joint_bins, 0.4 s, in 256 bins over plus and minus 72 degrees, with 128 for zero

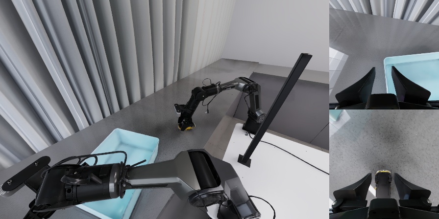R joints 46 122 -105 1 57 0, 359 62 38, 26 24 -94, 71 -71 2, 61. L joints 41 124 -121 -22 59 36, 447 634 140, 63 14 -77, 23 -97 1, 40. Camera 105 584 533, 49 -67 -55, -81 -59 0

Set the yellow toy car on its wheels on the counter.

128 127 129 128 127 128 145 128 128 128 128 128 128 103
